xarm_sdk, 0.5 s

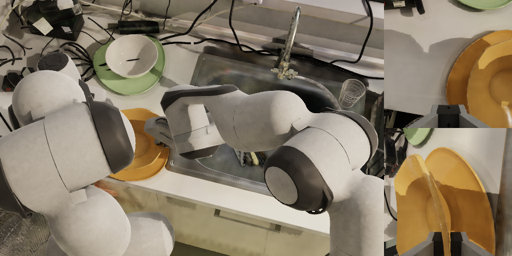R 356 267 272, -5 72 -69, 5 -69 -72, 6. L 331 485 343, 0 -1 -100, 18 -98 1, 0. Camera -144 44 1415, 44 11 -89, 25 -97 0
right.set_servo_cartesian([355.6, 266.7, 272.2, -133.8, -0.1, 4.4])
right.set_gripper_position(60)
left.set_servo_cartesian([330.7, 484.8, 343.2, 179.7, 0.2, 10.2])
left.set_gripper_position(0)

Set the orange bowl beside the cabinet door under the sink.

right.set_servo_cartesian([353.8, 252.5, 303.3, -130.0, 0.0, 5.1])
right.set_gripper_position(0)
left.set_servo_cartesian([330.8, 484.7, 343.2, 179.7, 0.2, 10.3])
